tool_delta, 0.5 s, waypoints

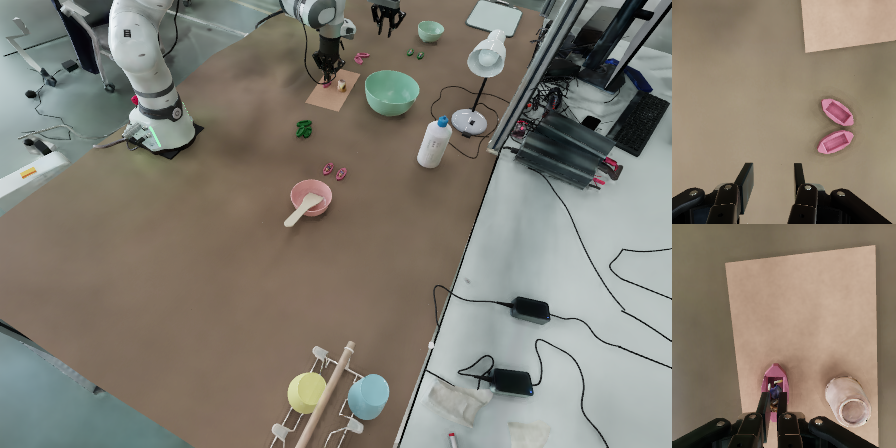R 21 848 1287, -1 100 0, 92 1 -39, 11. L 245 751 1468, 0 100 0, -90 0 44, 37. Camera 883, 5 82 57, 100 -6 0

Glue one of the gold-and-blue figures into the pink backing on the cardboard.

R498501502500500500490 L500500500500500500499
